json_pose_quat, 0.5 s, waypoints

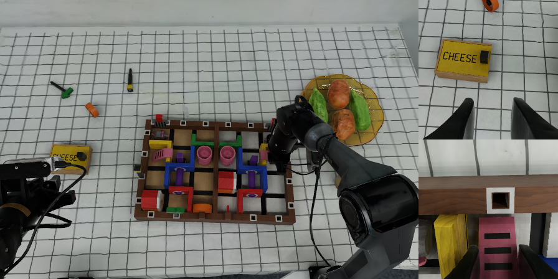R 317 -204 59, 0 -1 -100, -100 7 0, 25. L 206 300 234, 68 2 -74, 4 -100 1, 24. Camera 0 -2 866, 42 -3 -91, -4 -100 2
{"right": {"position": [0.317, -0.204, 0.059], "rotation": [0.001, 0.680, -0.733, 0.003], "gripper": 0.025}, "left": {"position": [0.206, 0.300, 0.234], "rotation": [0.004, -0.932, -0.019, -0.363], "gripper": 0.024}}

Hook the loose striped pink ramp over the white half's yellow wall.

{"right": {"position": [0.315, -0.205, 0.055], "rotation": [0.003, 0.685, -0.729, 0.003], "gripper": 0.040}, "left": {"position": [0.206, 0.299, 0.234], "rotation": [0.005, -0.932, -0.017, -0.361]}}
